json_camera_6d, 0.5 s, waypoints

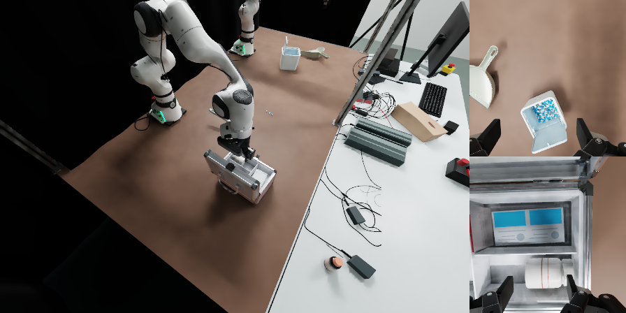R 29 1 925, -1 59 81, -79 -50 36, 68. L 609 -1002 1249, 1 57 82, -52 70 -48, 90. Camera 870, 1 -59 -81
{"right": {"position": [0.029, 0.001, 0.925], "rotation": [-0.615, 0.635, -0.468, -0.789, -0.499, 0.358], "gripper": 0.068}, "left": {"position": [0.609, -1.002, 1.249], "rotation": [0.852, 0.422, -0.310, -0.524, 0.701, -0.484], "gripper": 0.090}}

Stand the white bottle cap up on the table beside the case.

{"right": {"position": [0.030, 0.010, 0.936], "rotation": [-0.614, 0.636, -0.467, -0.789, -0.499, 0.359], "gripper": 0.068}, "left": {"position": [0.609, -1.002, 1.249], "rotation": [0.852, 0.422, -0.310, -0.524, 0.701, -0.484], "gripper": 0.090}}
